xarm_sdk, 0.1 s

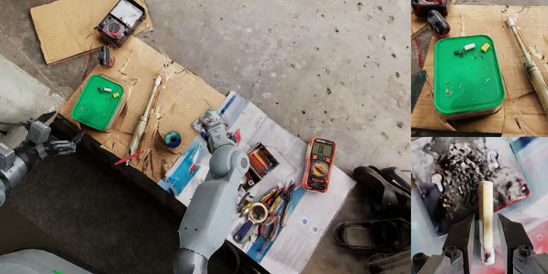R 588 -166 24, 37 21 -91, 69 -72 11, 21. L 418 224 232, 81 -10 -58, -13 -99 0, 101. Camera 361 -217 1198, 17 8 -98, 41 -91 0
right.set_servo_cartesian([587.8, -166.0, 24.4, 173.3, -24.2, 46.4])
right.set_gripper_position(172)
left.set_servo_cartesian([418.5, 223.6, 231.6, -179.9, -54.7, -7.5])
left.set_gripper_position(850)

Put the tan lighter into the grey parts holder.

right.set_servo_cartesian([587.2, -168.4, 23.3, 173.3, -23.8, 46.4])
right.set_gripper_position(0)
